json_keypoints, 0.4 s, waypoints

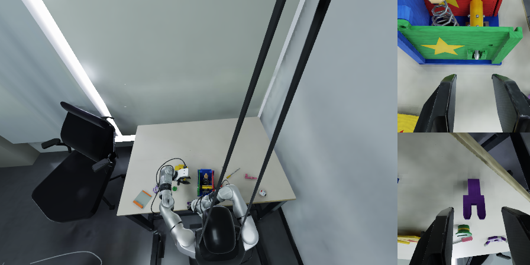R 228 118 51, 34 36 -87, -72 70 1, 36. L 346 117 128, -7 -70 -71, -100 10 0, 29. Camera -77 75 1094, 65 -4 -76, -9 -100 -2
{"right": {"points": [187.7, 74.7, 155.0, 248.3, 98.7, 50.4, 208.1, 137.7, 51.1]}, "left": {"points": [354.2, 201.1, 213.4, 321.6, 119.1, 128.4, 370.0, 114.3, 128.5]}}

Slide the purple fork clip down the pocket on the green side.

{"right": {"points": [195.2, 80.4, 139.0, 255.8, 105.1, 34.7, 216.1, 143.5, 35.3]}, "left": {"points": [354.1, 200.8, 213.2, 322.0, 118.9, 128.3, 369.2, 114.1, 128.3]}}
